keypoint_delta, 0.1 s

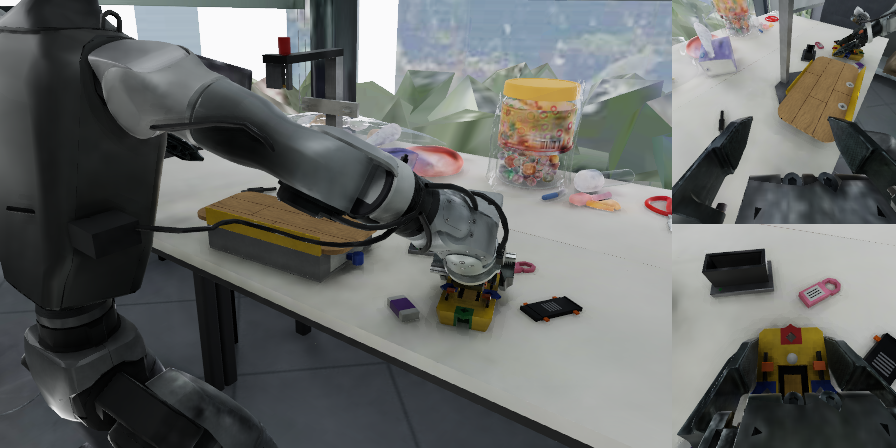R 183 342 639, 27 65 71, 93 0 -36, 64. L -215 229 867, 88 48 -2, -2 0 -100, 83. Camera 359, 0 38 92, 100 0 0

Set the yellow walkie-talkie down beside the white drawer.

R499498501538500485462499514 L500500500500500496500500505
